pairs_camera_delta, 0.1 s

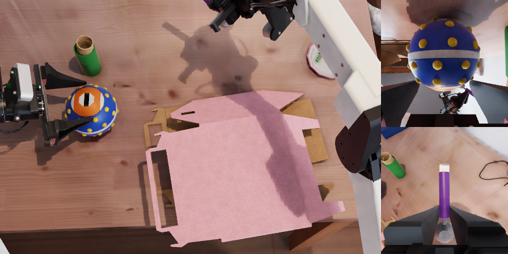R 45 -239 859, -56 -7 82, 61 -71 35, 16. L -208 -49 877, 92 -9 39, -25 -90 36, 79. Camera 885, 0 -39 -92

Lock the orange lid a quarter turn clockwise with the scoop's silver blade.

R: position x=-35 y=+5 z=-5 rotation rx=+2.5 ry=-5.7 rz=-5.1 grip=-16 | L: position x=-4 y=+8 z=+13 rotation rx=-3.8 ry=-5.6 rz=-3.6 grip=-1
